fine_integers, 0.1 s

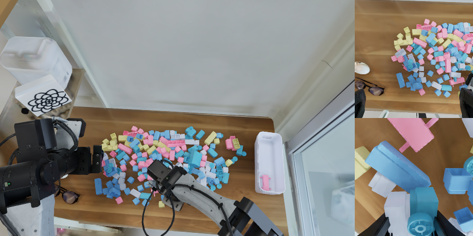R 210 18 40, -1 -3 -100, 88 -47 0, 38. L 272 276 331, 50 1 -87, 0 -100 -1, 98. Camera 66 5 924, 47 2 -88, 2 -100 -2
20992,1808,4004,26764,16106,-427,3794,27160,27604,33114,-30289,32,-8058,9820

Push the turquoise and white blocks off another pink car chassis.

21001,1547,3719,26341,16998,112,2814,27174,27605,33138,-30281,41,-8076,9820
